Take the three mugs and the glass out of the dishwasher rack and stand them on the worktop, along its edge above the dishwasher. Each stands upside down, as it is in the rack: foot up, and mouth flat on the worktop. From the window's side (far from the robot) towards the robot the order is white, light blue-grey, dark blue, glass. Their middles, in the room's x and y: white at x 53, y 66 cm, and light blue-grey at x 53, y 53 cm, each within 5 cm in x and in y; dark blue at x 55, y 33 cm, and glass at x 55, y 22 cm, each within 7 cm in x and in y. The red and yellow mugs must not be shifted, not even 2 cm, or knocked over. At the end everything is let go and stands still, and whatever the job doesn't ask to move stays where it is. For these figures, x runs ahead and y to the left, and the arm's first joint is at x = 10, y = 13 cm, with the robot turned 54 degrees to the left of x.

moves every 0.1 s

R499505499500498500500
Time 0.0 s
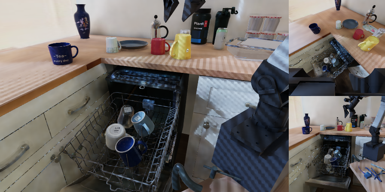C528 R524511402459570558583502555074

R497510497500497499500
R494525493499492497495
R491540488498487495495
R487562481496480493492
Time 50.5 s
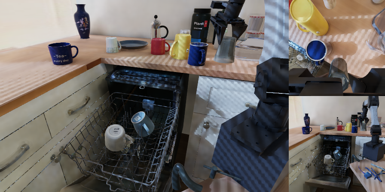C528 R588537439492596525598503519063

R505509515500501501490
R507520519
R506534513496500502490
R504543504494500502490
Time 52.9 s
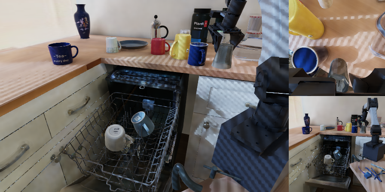C528 R590548445490596526598505519075

hold
R500499498
R500499497
R500496495
R501493493
R502483486
R503474479
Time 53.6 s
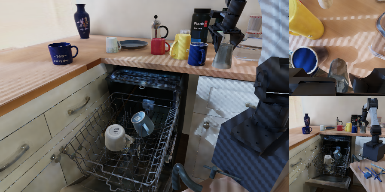C528 R590548445490596526598505519074

R501464470
R498453464501499499500
R486457461505497498492
R476468459508495497493
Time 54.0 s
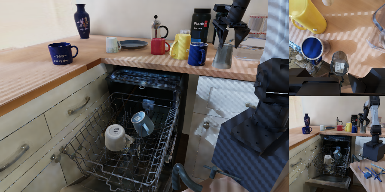C528 R590540434491596525598505519066

R464482455511494495490
R455489460515492493494
R448490461520491491484
R447488463524492491494
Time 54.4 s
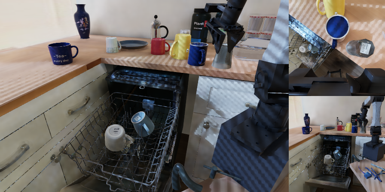C528 R574541414490595530595500532046

R447492465526494491485
R446497467526496492500
R445510472524498492487
R444519475523500493500
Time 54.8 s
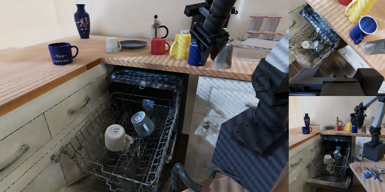C528 R554546397492589545588485545031

R445531483521502495492
R445537489521504497500
R446543499521506499500
R444550505521506501500
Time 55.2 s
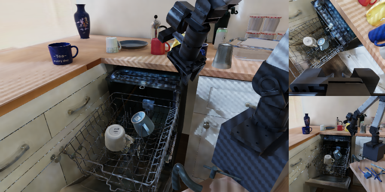C528 R537563387495584554581472551028

R443553507521506502500
R439552509521505505500
R434549510521504507500
R429548510521503509500
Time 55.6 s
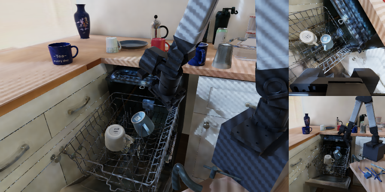C528 R525587383501579561575459552028

R429545516520503511500
R432544520519503513500
R449540524515504512500
R465538525512504510500
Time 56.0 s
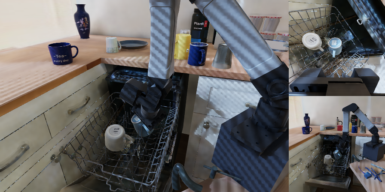C528 R511605385498573569575456549028

R476530523510504509500
R481524522508503508500
R483514520507502507500
R485507519506502506500
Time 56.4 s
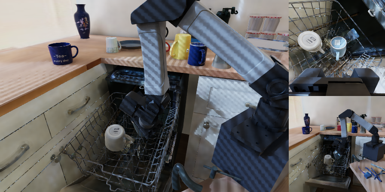C528 R509617388496570571577457546028

R485500515506502505500
R486497511505501504500
R489495509504501503500
R491496508504501502500
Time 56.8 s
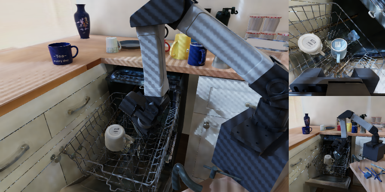C528 R507617390495569572579459545028

R492496508504501502500
R493496507504501502500
R494497507503501501500
R496498505
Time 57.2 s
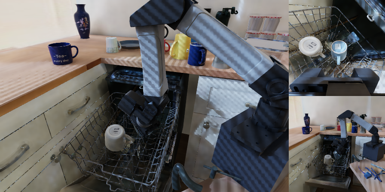C528 R505617391493567574580459544028

R499499503
hold
R503501499
R503501498
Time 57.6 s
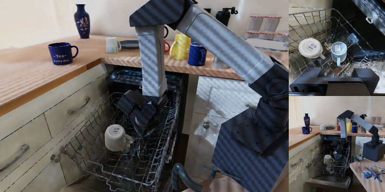C528 R504616392494566575580459543028

R503501498
R503501498
R502501499
R502501498
R502501499
R502501499
R502501499
R502501499
R502501499
R502501499
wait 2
R501502500500501500500
R501503501499502500500
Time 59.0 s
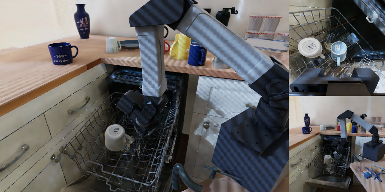C528 R505617392494566574580458543028

R501506505498503500506
R499508508497505500506
R495511513498505502500
R493514514498504503500
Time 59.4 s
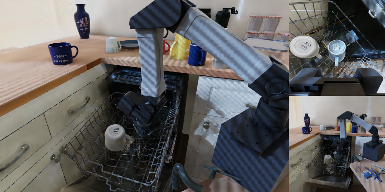C528 R507619394499568574580456541035

R494517514499502503500
R495518513
R494518514499499503492
R490516516500498504492
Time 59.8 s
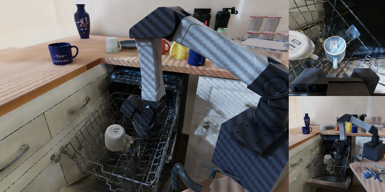C528 R510625397504569572580455539028

R485513517501497506500
R482510518501497507500
R482506515501497507500
R482504513502497507500
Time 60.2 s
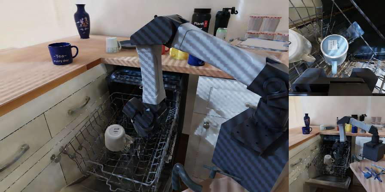C528 R511630401504570572580455539025

R482501509502497506500
R482499508502497506500
R482497508502498506500
R482496508502498506500
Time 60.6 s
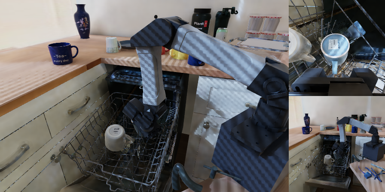C528 R511631401504570572580455540025

R482496508502498507500
R482496508502498507500
R484496508502499506500
R486496507503500505500
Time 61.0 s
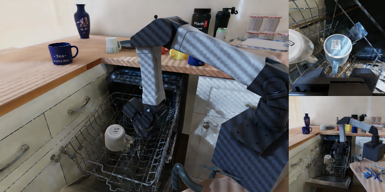C528 R509632401501570571580457542025

R490496507503500504500
R494496506503501503500
R497496505503501502500
R497496504503501501500
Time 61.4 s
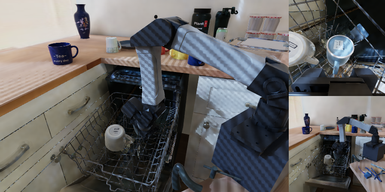C528 R507632402499570571581459542025

R497496504502501501500
R497495503
R497493501
R496489497
R495484493
R495477488502501501507
R495471483502501501507
R495469481501501501510
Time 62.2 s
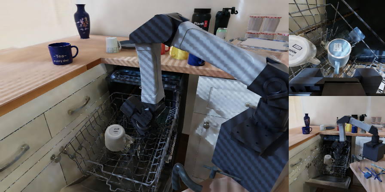C528 R505627401498568574582459540034

R499472479
R506482479498501497505
R513489480496501495500
R516495481495501494500
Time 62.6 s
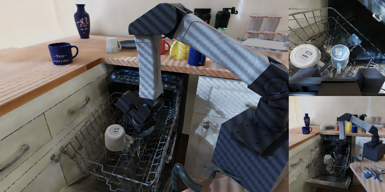C528 R501621400495565576584462539039

R517497483495501493500
R517498484495500493500
R516498484495500493500
R515497484495500493500
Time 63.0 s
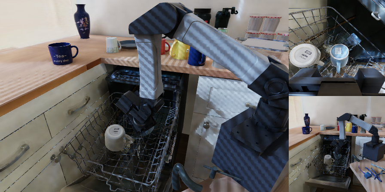C528 R502621399495565576584462538039

R515497484495500493500
R513498486495500493500
R511501490496500494500
R511503493497500495500
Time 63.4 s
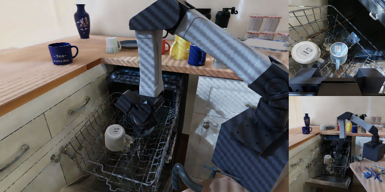C528 R504620396497567574583461539039

R510504495498500496500
R506502497499500497500
hold
R498500501
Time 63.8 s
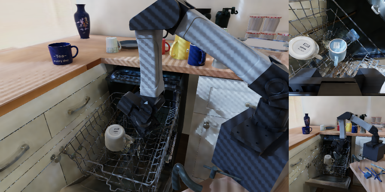C528 R506621395500569572582458540039

R497500502
R496499502
R496500502
R496500502
R496500502
R497500502
R497500502
R497500501
R498500501
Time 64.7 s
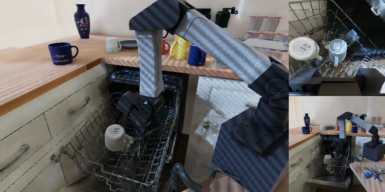C528 R506620395500569573582458540039

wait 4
R499501500499500501500
R499501500499500502500
R498501500498500503500
R497501500498500504500
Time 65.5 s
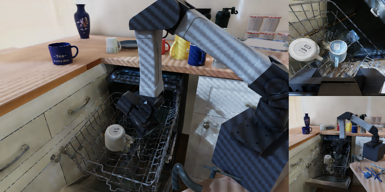C528 R505620396499568573582459539039

R498502499497500505500
R498502499496500505500
R498503498495500505500
R499503497495500505500
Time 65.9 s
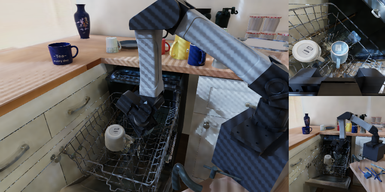C528 R503620396497568573583461540039

R500502498494501506500
R501502499494501506500
R502503499495501505500
R502505501496501504500
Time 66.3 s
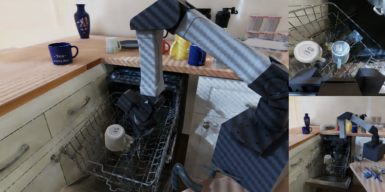C528 R502621396494570571585466541039

R502507503496501503500
R503510505496501502500
R504513507496501502500
R504516508497500501500
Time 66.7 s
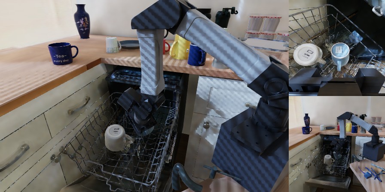C528 R501621398493570571587469539039

R505520506497499500500
R508523505496499498494
R509523505496498498494
R508523506496498498493
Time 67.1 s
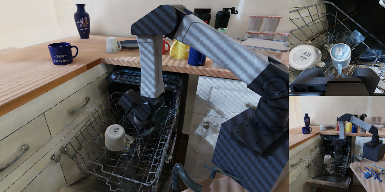C528 R501625401493570571587470539031

R508522507496498498500
R508520505496498498495
R510519506497499498500
R510520505497500498500
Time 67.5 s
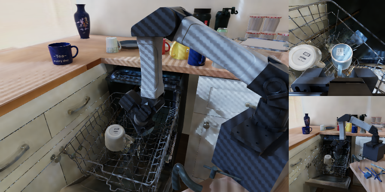C528 R501625401491570571586470541026

R509520505497500499500
R509520505497501499500
R509520505497501499500
R509520505497501500500
R509520505497501500500
R509520505497501500500
R509520505497502500500
R508513503497502500496
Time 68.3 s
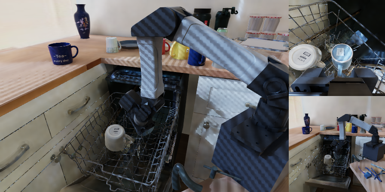C528 R501625401491570570585469542025

R507507502497502500500
R506502501497502499500
R504497499497501499500
R504498497497500499500
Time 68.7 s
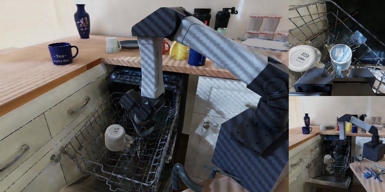C528 R501625402492570571586469541021

R504498497497501499500
R505498498497501499500
R505498498497501499500
R505498498497501499500
R505498498497501499500
R504498497
R503499497
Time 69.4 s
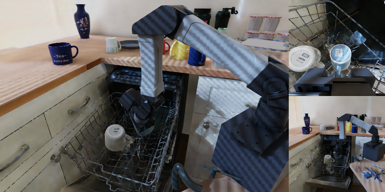C528 R501624402492571570586469540021

R504501497
R505503497
R504503498
R502502500
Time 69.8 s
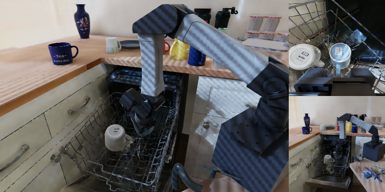C528 R502625401493572569586470541021

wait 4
R500501501
R500502501
R501504502502499501500
R502506503503499501500
R503509503504498502500
R506513502503498501500
